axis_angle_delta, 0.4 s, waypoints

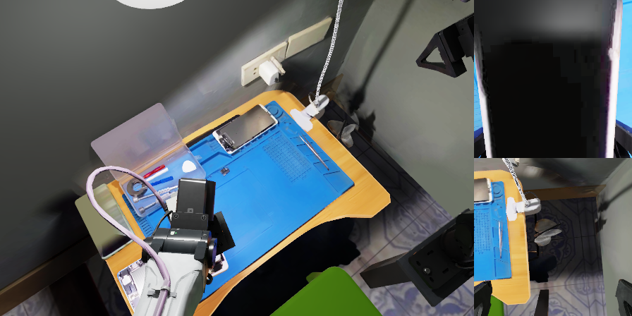R 280 -360 305, 48 -2 -88, 0 -100 2, 90. L 283 125 51, 25 -8 -96, -15 -99 4, 75. Camera 130 129 707, 36 -23 -90, -53 -85 0

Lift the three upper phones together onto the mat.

right position: 0.0 0.0 0.0
left position: 0.8 2.5 -0.8; rotation: 0.10 -0.30 0.95 13.0; gripper: 6.3
